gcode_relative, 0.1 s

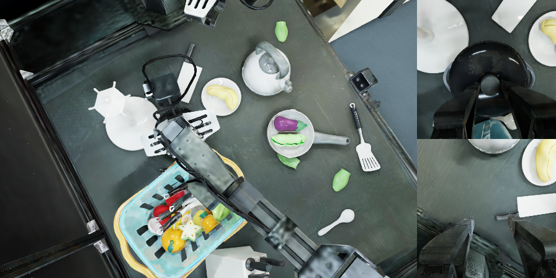R -46 -282 141, -12 18 -98, 81 59 1, 41. L 149 -110 89, -4 -34 -94, -99 15 -1, 26. Camera 162 39 759, -9 -15 -99, -86 50 0

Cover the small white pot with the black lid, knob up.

T1 G91 G1 X0.0 Y0.0 Z0.0 A0.0 B0.0 C0.0 S39.7
T2 G91 G1 X0.0 Y0.0 Z0.0 A0.0 B0.0 C0.0 S38.8
